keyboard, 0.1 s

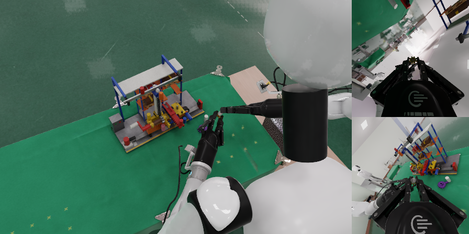R 181 959 703, -96 24 13, 26 69 67, 15. L 160 976 688, 33 1 95, -72 -65 26, 26. Camera 1196, 0 82 57, 100 0 0

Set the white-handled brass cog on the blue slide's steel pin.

R> f1 s1 x15 L> z15
